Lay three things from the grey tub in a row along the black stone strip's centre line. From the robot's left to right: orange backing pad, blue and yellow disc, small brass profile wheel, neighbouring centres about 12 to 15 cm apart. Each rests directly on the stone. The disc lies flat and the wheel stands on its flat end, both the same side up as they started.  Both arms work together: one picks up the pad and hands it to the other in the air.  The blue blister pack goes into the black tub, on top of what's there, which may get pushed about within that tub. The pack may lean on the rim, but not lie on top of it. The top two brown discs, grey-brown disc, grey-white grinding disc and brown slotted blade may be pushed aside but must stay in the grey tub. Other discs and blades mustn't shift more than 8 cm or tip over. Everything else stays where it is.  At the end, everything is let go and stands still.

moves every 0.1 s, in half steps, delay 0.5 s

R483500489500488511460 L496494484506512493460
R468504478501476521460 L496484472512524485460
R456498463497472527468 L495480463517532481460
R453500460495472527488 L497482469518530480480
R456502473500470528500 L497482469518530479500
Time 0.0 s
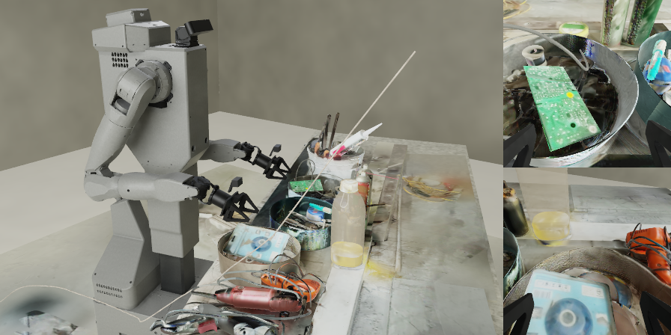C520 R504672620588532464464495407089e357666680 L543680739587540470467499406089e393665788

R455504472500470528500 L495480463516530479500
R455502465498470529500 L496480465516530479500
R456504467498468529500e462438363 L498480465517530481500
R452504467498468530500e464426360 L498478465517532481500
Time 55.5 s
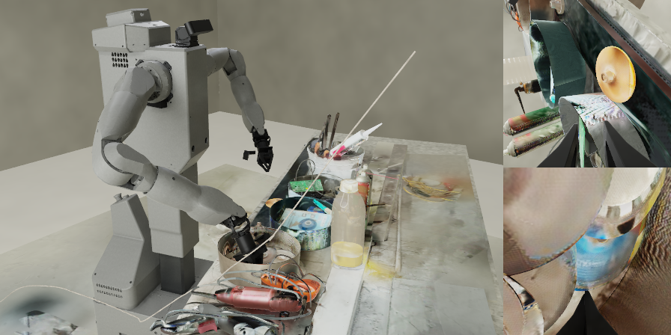C520 R510714590542586472570450450000e400611572 L521683763516552416491585551021e472576872

R490508497504506505500
R492506495501506504500
R492508496
R494510500501502504500
R496510499
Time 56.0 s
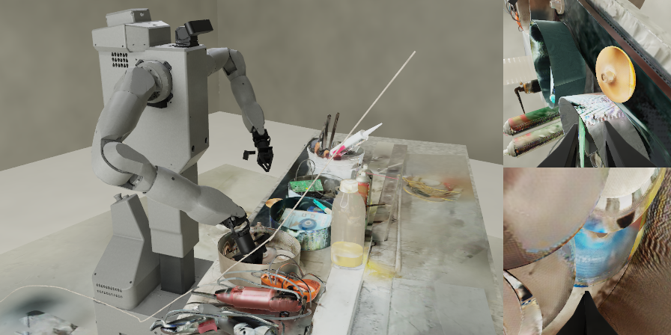C520 R510714589542587472570450449000e400610572 L521683763516552416491585551021e472576872

R497508499
R500506500
R500508500
R499510503
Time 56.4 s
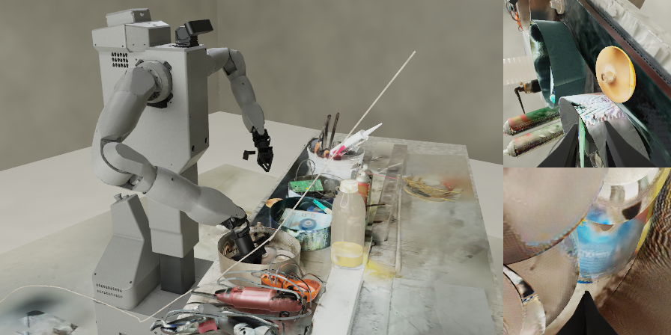C520 R508715588539588472570452447000e400610572 L521683763516552416491585551021e472576872

R499510503
R499508504
R499508503
R501506504
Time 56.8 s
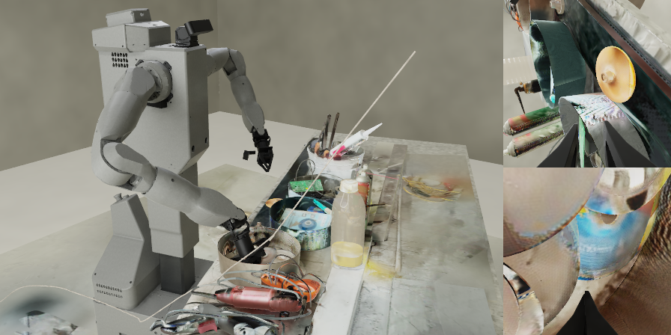C520 R508716587538588471569452446000e400611572 L521683763516552416491585551021e472576872

R501504502
R501504502
R499502504
R501502502
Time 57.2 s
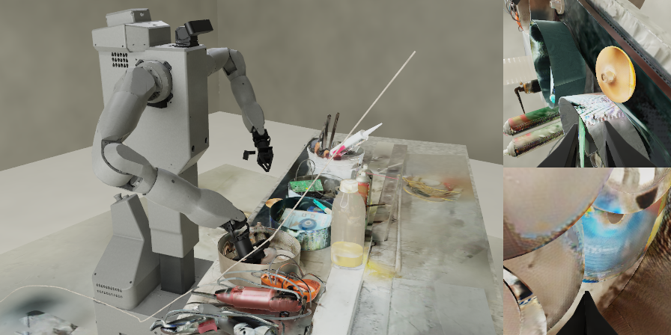C520 R507717587537588471570453446000e400611572 L521683763516552416491585551021e472576872

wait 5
R500502500
R500506500
R501508502
R499508503
R500500500
hold
R498500501
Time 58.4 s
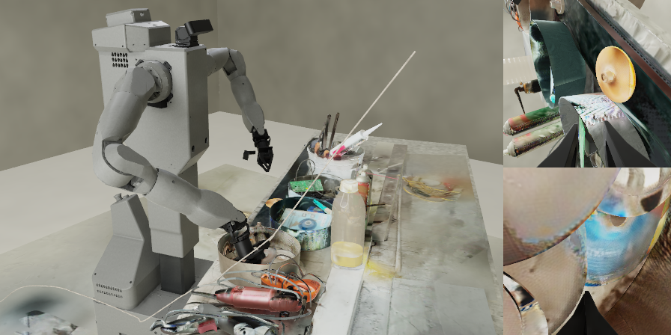C520 R507718587537588472570453446000e400612573 L521683763516552416491585551021e472576872

R498498501
R498496501
R498496501
R496498506
R495498510
R495498515
R493500515
R492500518503498501500
R490502519
R490502519
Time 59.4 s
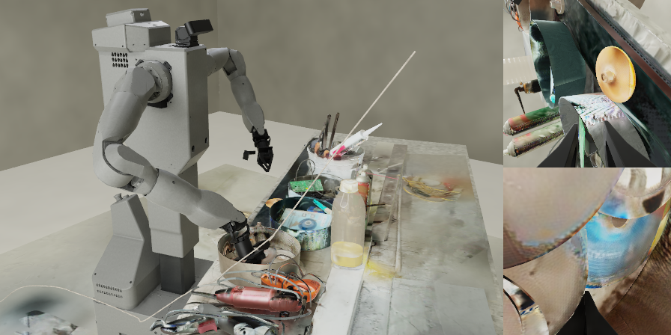C520 R508718587538588471569453446000e401612573 L521683763516552416491585551021e472576872

R488502519501500504500
R489502521
R487504524
R487504524503498503500
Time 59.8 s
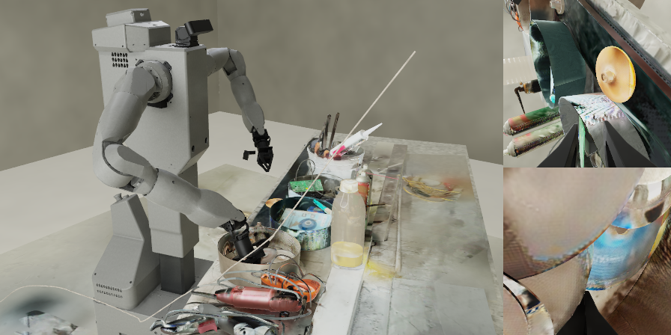C520 R507717589539588471569452446000e400612573 L521683763516552416491585551021e472576872

R487506524504498505500
R486506526504498505500
R486506531506496504500
R486506531505496502500
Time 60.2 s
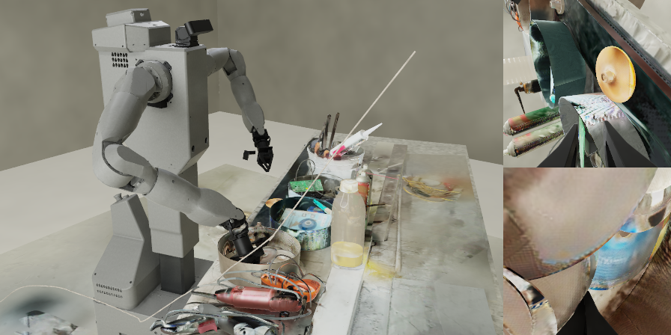C520 R507717590538588470569452447000e400612573 L521683763516552416491585551021e472576872

R487506535506496504500
R486508537506498504500
R487508539508498504500
R485508542508496504500
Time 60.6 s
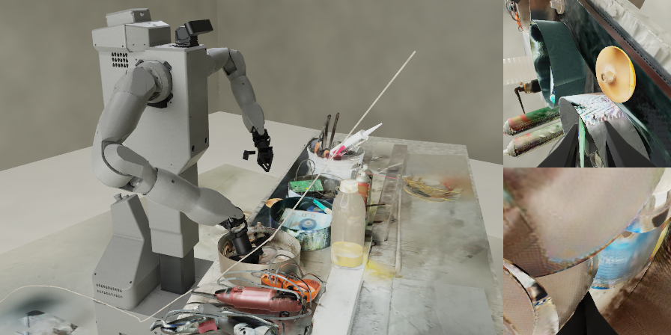C520 R506717591538588470570452447000e400612573 L521683763516552416491585551021e472576872

R485510546508496505500
R485510546508496505500
R488510543510496503500
R490512542510496503500
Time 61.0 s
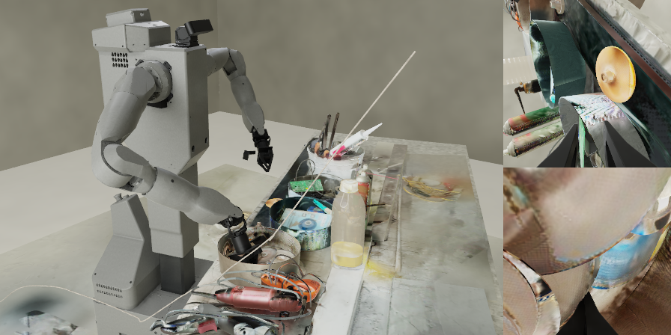C520 R505716592537588469570452447000e400612573 L521683763516552416491585551021e472576872

R490512542510496503500
R490510542510496505500
R489512540510496505500
R489512540510496505500
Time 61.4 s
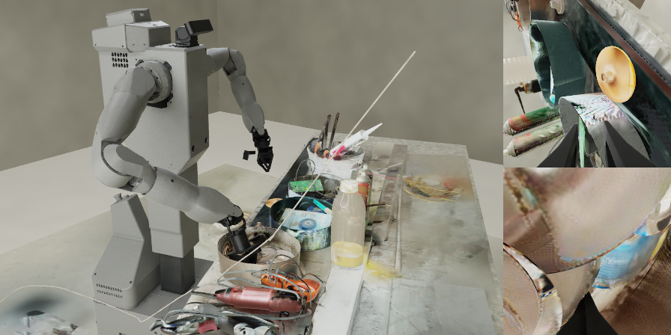C520 R504716593537587469570452448000e399612573 L521683763516552416491585551021e472576872

R490510542510496505500
R489510540510496505500
R493510528510496505500
R499508515510496505500
R504506505510496505500
R509504495507496502500
R513504495504496501500
R516502496
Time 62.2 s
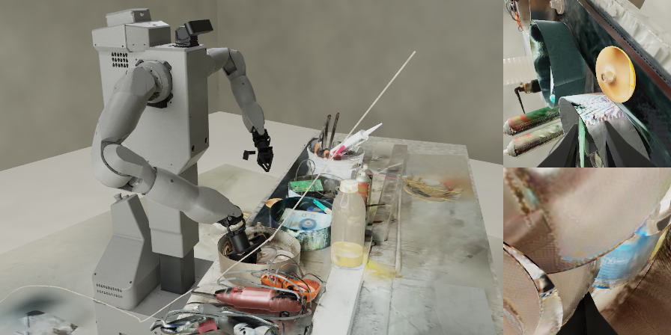C520 R504716593537587468570451448000e399612573 L521683763516552416491585551021e472576872

R516500498
R520498501
R521498505
R521498511
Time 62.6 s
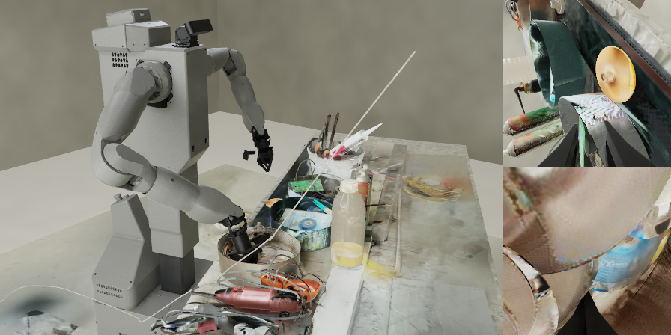C520 R505716593536589473572455447000e400611572 L521683763516552416491585551021e472576872

R518496515
R520496518
R520496520
R521496522
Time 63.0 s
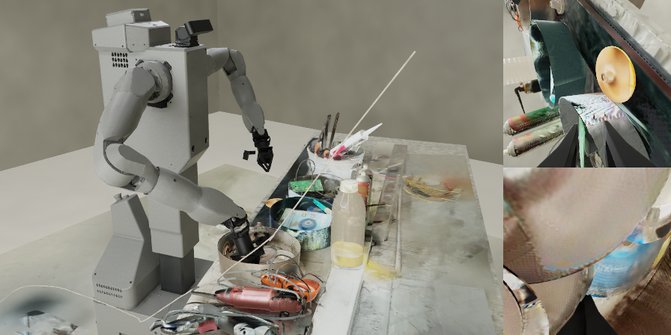C520 R506717593535590474572457446000e402612573 L521683763516552416491585551021e472576872

R518496519
R513498519
R512498515
R510496516
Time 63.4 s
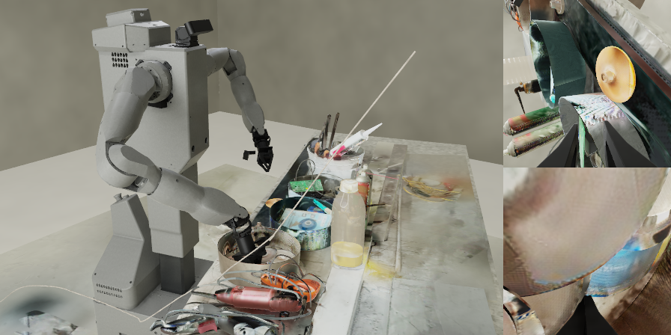C520 R508717593534590473572456446000e403612573 L521683763516552416491585551021e472576872

R510496516
R512496515
R510498516
R507498512
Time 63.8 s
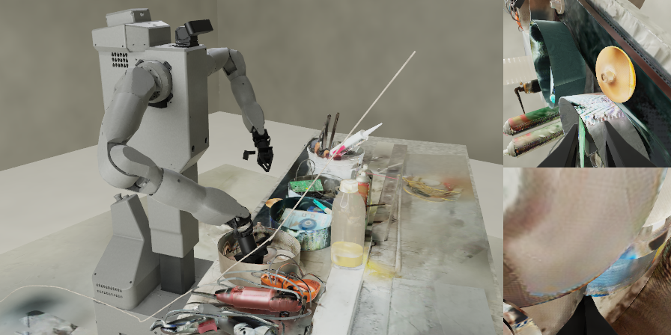C520 R509717593534590472572456446000e404613573 L521683763516552416491585551021e472576872

R500500506
R499498504
hold
hold
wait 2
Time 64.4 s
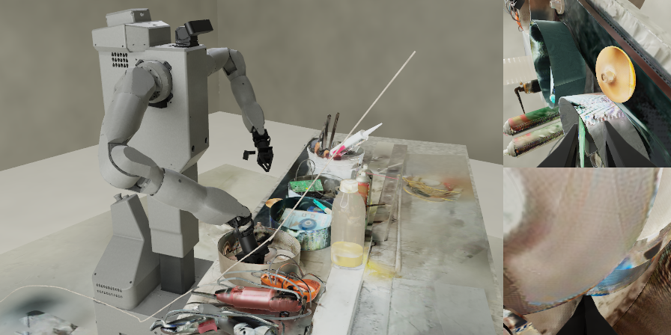C520 R510717594535590473572455447000e405613574 L521683763516552416491585551021e472576872

hold
R492502503508500510500
R487500505516500520500
R492498501513502517500
R490500495503502509500
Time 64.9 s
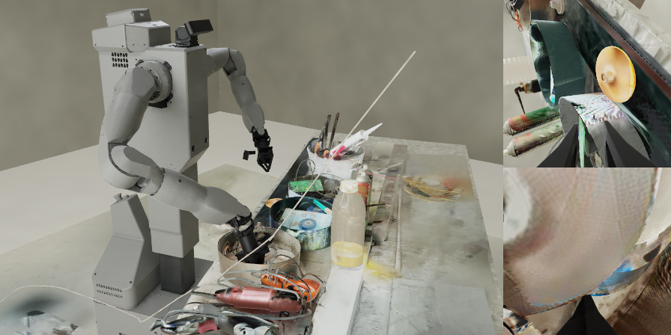C520 R510717595536590473572455447000e405613574 L521683763516552416491585551021e472576872

R485504495499502504500
R485504495
R482504496
R477506500
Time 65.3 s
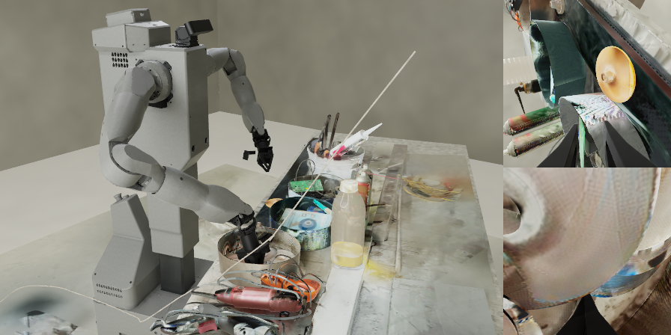C520 R510716597529594481576465445000e406612573 L521683763516552416491585551021e472576872

R476506498
R474508499500504506500
R472510500500504506500
R475510501500502506500
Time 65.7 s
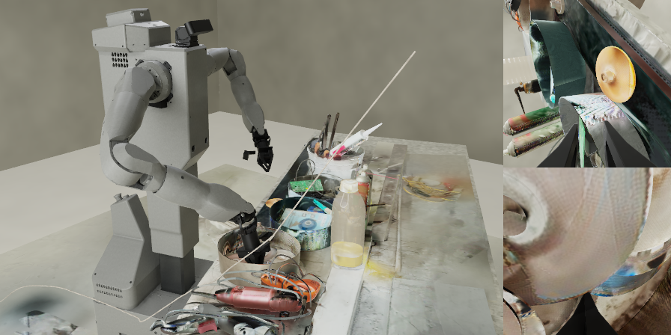C520 R510716598528594482576467445000e407611573 L521683763516552416491585551021e472576872

R471510502
R469510503
R470512500
R475512496499504504500
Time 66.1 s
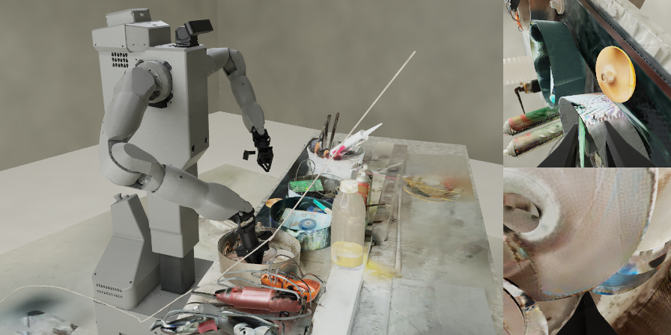C520 R508715599528594482576466445000e406611573 L521683763516552416491585551021e472576872

R478512493499504504500
R477514496500504506500
R479512495500504506500
R478512493500504506500
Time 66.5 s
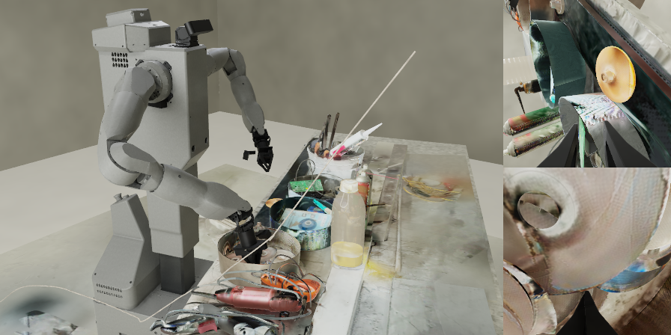C520 R507715600528594482577466445000e405611572 L521683763516552416491585551021e472576872

R481512494500502506500
R484510497
R485510499
R494498489504502511500
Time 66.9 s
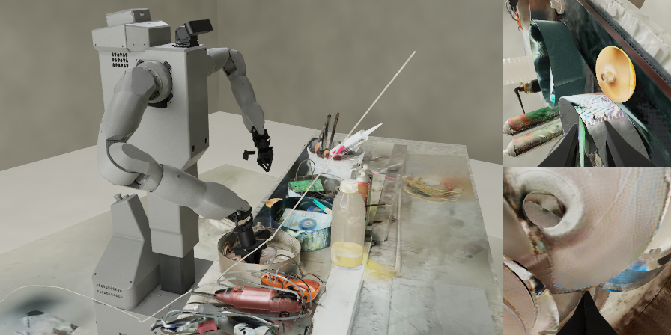C520 R507715600529594482576466445000e404611572 L521683763516552416491585551021e472576872

R502486482509502518500
R518484474514502520500
R536484465512500515500
R544484463505500509500
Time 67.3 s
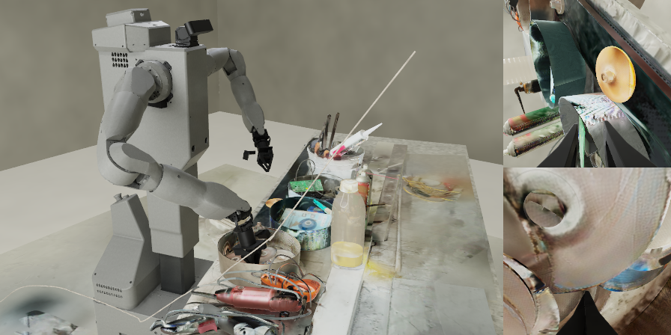C520 R506715600528594482576466445000e405611572 L521683763516552416491585551021e472576872

R542492463498500501500
R538496469497500499500
R532500478e511514507
R530504478495498493500e505516509
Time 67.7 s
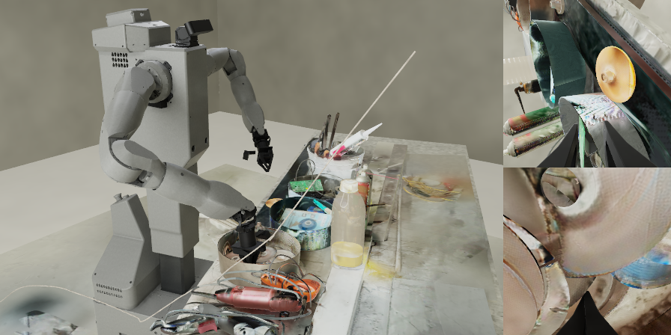C520 R503715601512599493580486442000e407609572 L521683763516552416491585551021e472576872

R521514482493498494500
R513516484494498496500
R513516484493498494500
R513514484493498492500
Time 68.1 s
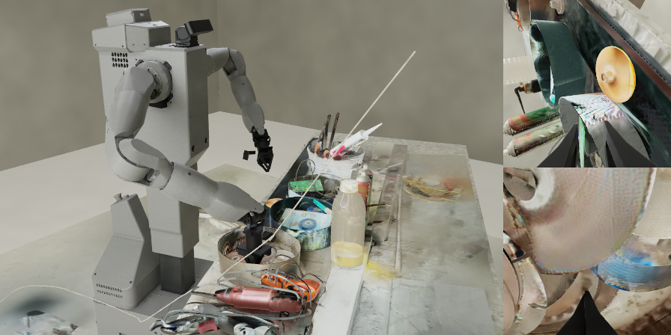C520 R505715598505600498580495440000e412608572 L521683763516552416491585551021e472576872

R513514484493498492500
R514512486493498492500
R513512484493498494500
R513512484493498494500
